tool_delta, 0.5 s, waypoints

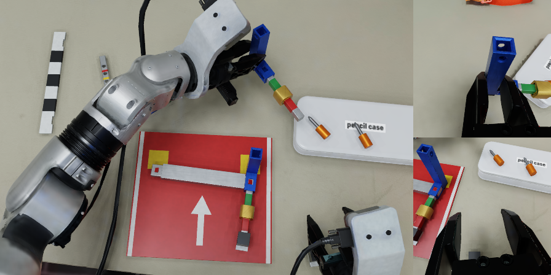R 157 603 115, -20 54 82, 97 1 23, 43. L 66 570 339, 78 40 49, 54 -2 -84, 16. Camera 689, 0 94 35, 100 0 0

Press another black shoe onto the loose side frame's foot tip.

R435488473492505505499 L500500500500500500484
